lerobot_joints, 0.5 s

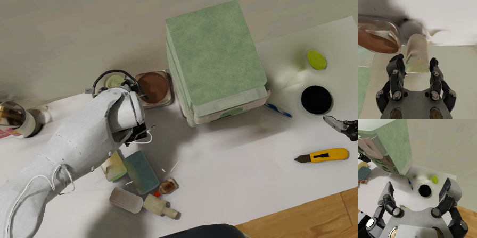R joints -111 -60 147 -117 -18 -43 54, 355 -452 235, 88 36 -30, 37 -93 -1, 120. L joints -7 -83 25 -65 138 -48 19, 582 37 69, 50 0 -87, 0 100 0, 62. Camera 195 -18 1213, 22 -7 -97, -29 -96 0
{"right_j1.pos": -110.7, "right_j2.pos": -60.2, "right_j3.pos": 146.7, "right_j4.pos": -117.3, "right_j5.pos": -18.3, "right_j6.pos": -43.3, "right_j7.pos": 54.4, "right_grip.pos": 100, "left_j1.pos": -6.6, "left_j2.pos": -83.1, "left_j3.pos": 25.0, "left_j4.pos": -65.2, "left_j5.pos": 137.9, "left_j6.pos": -48.2, "left_j7.pos": 19.0, "left_grip.pos": 52}

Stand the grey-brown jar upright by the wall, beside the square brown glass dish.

{"right_j1.pos": -110.7, "right_j2.pos": -60.2, "right_j3.pos": 146.7, "right_j4.pos": -117.3, "right_j5.pos": -18.3, "right_j6.pos": -43.3, "right_j7.pos": 54.4, "right_grip.pos": 100, "left_j1.pos": -6.5, "left_j2.pos": -83.2, "left_j3.pos": 25.1, "left_j4.pos": -65.1, "left_j5.pos": 137.9, "left_j6.pos": -48.2, "left_j7.pos": 18.8, "left_grip.pos": 70}
